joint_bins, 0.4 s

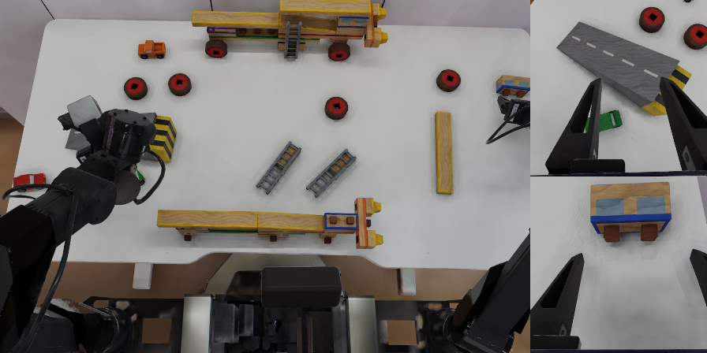R joints -28 138 -68 -26 16 -14, 487 -540 37, 74 -10 -67, -12 -99 0, 85. L joints -21 89 -44 5 35 -39, 328 304 203, 68 34 -65, 48 -88 5, 47. Camera -1 33 954, 32 0 -95, 0 -100 0

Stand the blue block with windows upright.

131 143 102 138 126 130 225 128 128 128 128 128 128 125
